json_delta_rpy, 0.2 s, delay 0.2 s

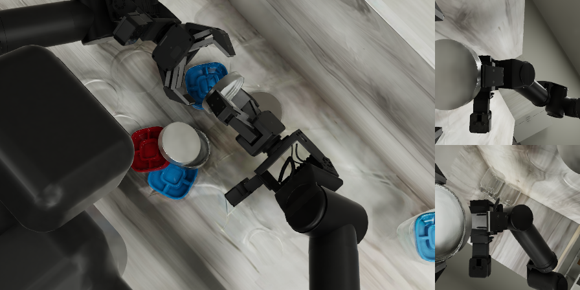R 326 6 207, -1 100 -1, -50 0 86, 85. L 327 20 208, 2 -100 3, -86 -4 -50, 107. Camera 145 -180 1201, 11 12 -99, 74 -68 0

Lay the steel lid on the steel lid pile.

{"right": {"grip": 0.70}, "left": {"position": {"x": -0.3, "y": -8.3, "z": 0.0}, "grip": 0.97}}
